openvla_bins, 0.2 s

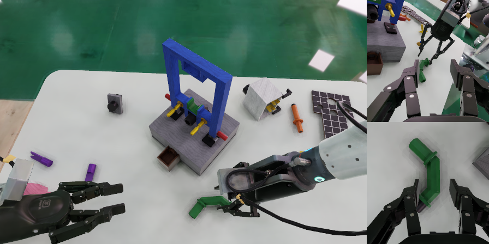R 96 195 579, -48 46 75, -7 -87 49, 45. L -127 149 438, 95 -10 30, 31 49 -81, 46. Camera 651, -3 -49 -87

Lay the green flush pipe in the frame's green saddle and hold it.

125 130 132 130 127 127 122 128 128 128 128 128 128 125
